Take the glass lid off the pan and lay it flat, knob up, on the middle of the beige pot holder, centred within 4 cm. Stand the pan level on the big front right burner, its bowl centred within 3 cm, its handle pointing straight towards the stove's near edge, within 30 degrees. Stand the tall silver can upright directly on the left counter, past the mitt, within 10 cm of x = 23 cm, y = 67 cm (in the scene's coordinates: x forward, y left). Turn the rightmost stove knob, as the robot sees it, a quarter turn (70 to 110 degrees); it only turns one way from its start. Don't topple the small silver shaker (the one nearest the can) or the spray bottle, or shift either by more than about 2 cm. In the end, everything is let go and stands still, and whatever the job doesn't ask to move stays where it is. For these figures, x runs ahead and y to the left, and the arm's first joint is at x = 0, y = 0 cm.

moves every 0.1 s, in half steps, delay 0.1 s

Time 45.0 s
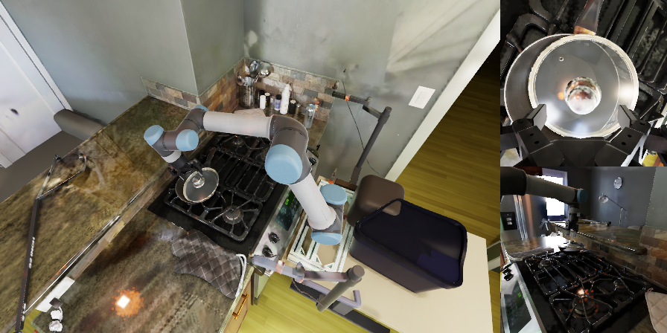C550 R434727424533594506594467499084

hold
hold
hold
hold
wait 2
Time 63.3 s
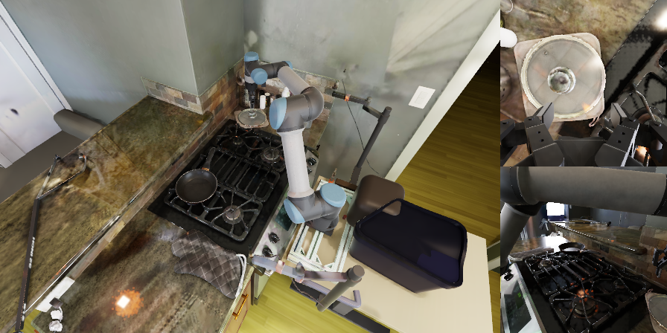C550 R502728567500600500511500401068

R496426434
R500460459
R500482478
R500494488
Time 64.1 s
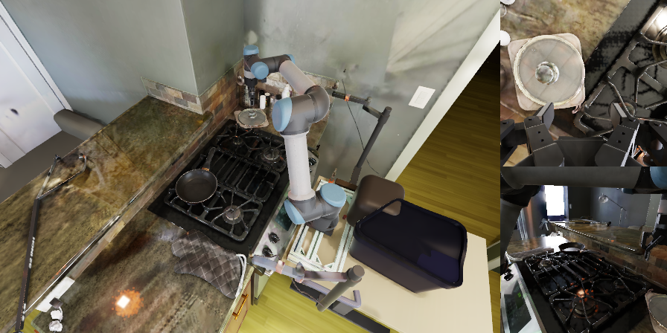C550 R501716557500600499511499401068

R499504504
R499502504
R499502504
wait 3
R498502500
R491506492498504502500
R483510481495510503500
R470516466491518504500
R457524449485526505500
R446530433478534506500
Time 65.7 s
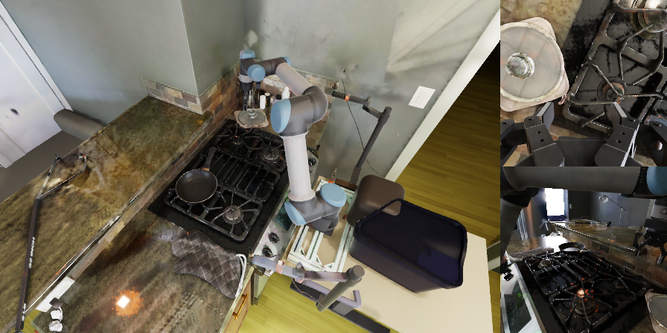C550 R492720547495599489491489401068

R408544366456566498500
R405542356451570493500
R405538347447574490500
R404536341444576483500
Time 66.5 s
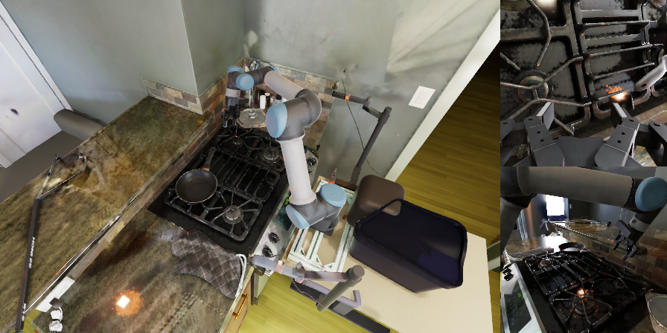C550 R469729514485589456438457434068

R419512336437576457500
R425508341438572453500
R429504348440568452500
R436502355442564450500
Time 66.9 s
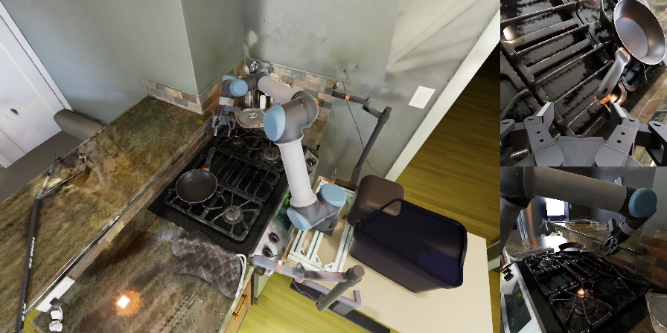C550 R459730495482578440415457470068

R442500365445560449500
R448498376449554449500
R453496385451548450500
R458496398456542455500
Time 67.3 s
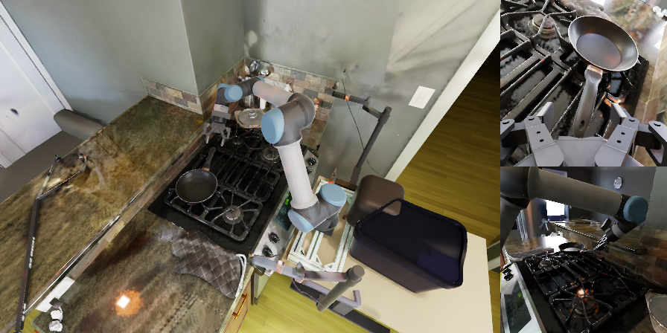C550 R452730479480567429404472501068

R466496412461536458500
R472496425466530463500
R479496439473524470500
R486498455480518478500
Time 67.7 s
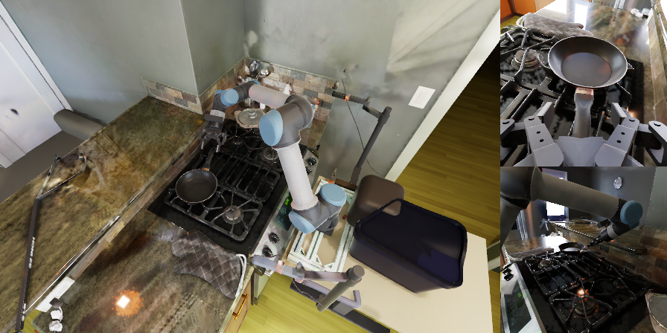C550 R447729468479558422402491520068

R492500470487512485500
R496500481492506490500
R498500487497504495500
R502502492
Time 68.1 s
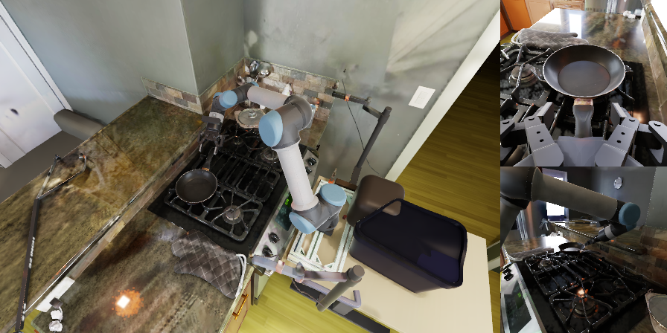C550 R445729464478555419403499526068

R501502494
R503500494
R501498496
R500496498
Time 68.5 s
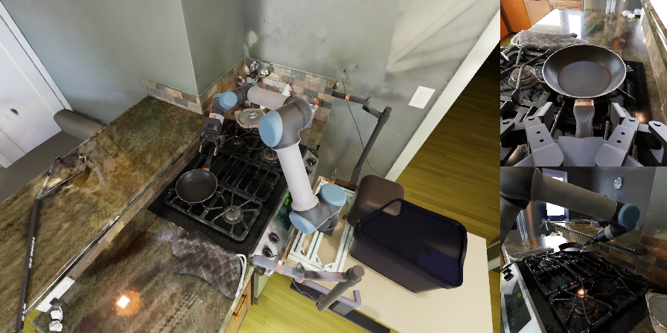C550 R446730464478554419404501527068

R500496500
R500496502
hold
hold
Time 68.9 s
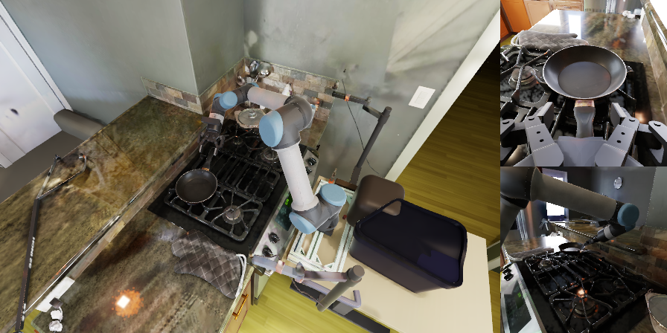C550 R445729463478555419404500527068

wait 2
R499510496
R496520489
R495530483
R492538476
R493542474
R491542472498498500500
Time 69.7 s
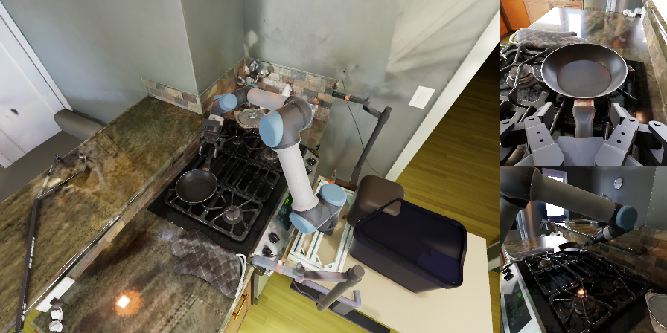C550 R445732462478555419404500526068

R493542474
R494536477
R494536478
R494536480
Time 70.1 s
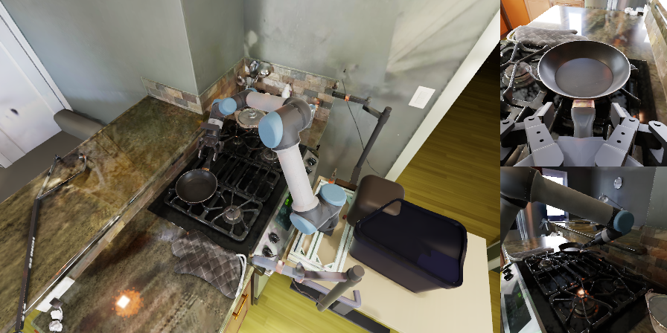C550 R444735459478555419403499526068

R494536480
R496536481
R495534483
R497532483
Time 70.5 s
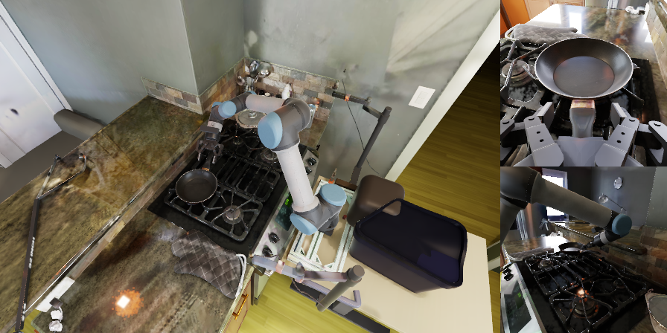C550 R443739457478555419403499526068

R497530485
R497528485
R496526487
R498524487
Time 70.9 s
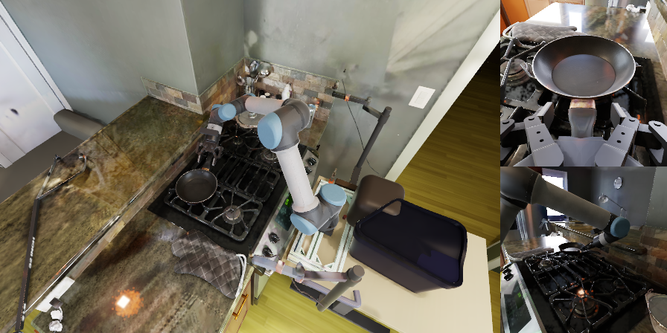C550 R443741456478555419403499526068

R498524489
R498522489
R498522489
R500520492
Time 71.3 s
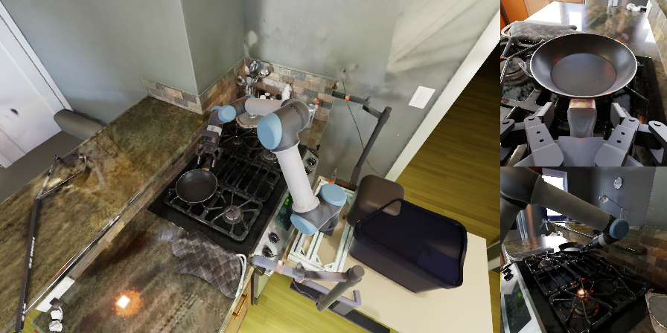C550 R442742455478555419403499526068

R500520492
R500518492
R500518492
R500518492
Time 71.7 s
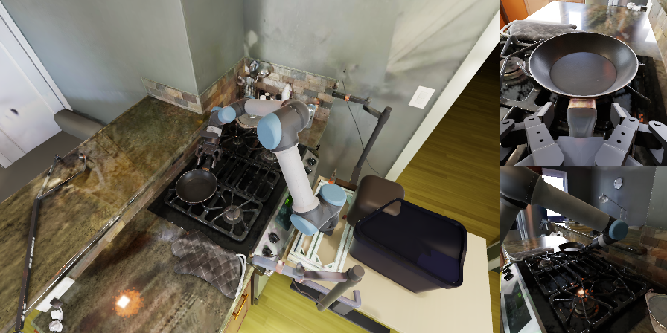C550 R442743454478555419403499526068

R500518492
R500518492
R500518492
R500518492
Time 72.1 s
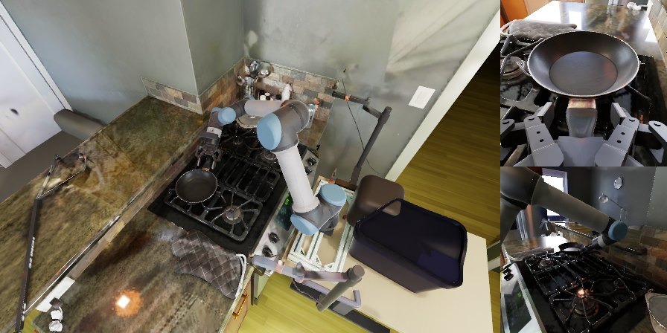C550 R442744454478555419403499526068

R500518492
R500516492
R499516494498500498460
R501514494498500498460
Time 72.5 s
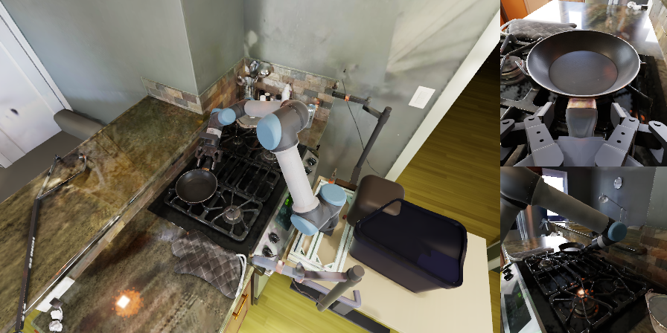C550 R442745453478555419403499526068

R501512496498500498460
R501512496
R501512496498500498460
R501510496498500498460
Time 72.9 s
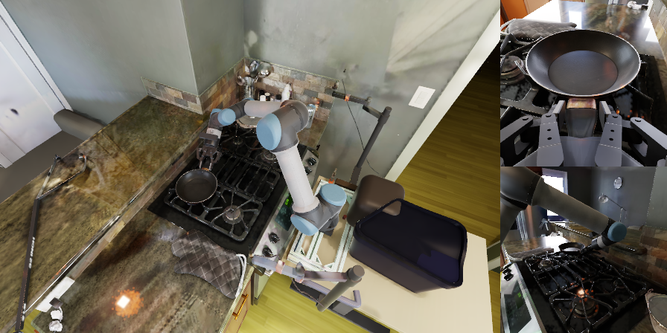C550 R442746453478555419403499526034

R501508496498500498466
R502506498498500500466
R502506498498500500466
R502506498
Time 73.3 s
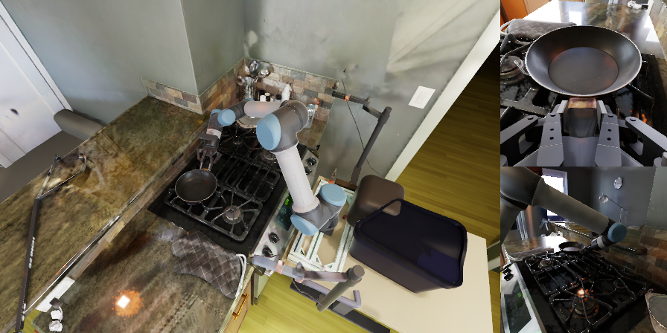C550 R442746453478555419403500526034

R502506498
R502504498
R502504498
R502504500
R502504500
R502504500
R502504500
R502504500
R502504500
R502504500
R502504500
R508454502498498500490
R516406503494498501490
R515406505
R511420504
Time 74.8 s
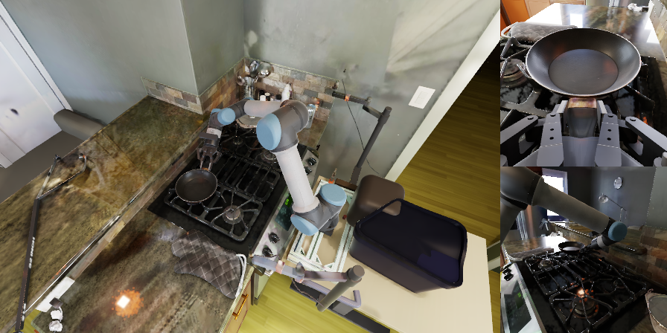C550 R443741452479553418403501525034

R507446505
R503466505
R501478504
R499484504
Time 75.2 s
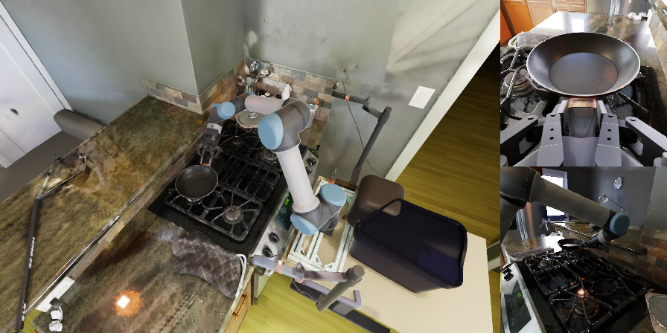C550 R444736453480552417403501524034

R499488504
R500492502
hold
hold
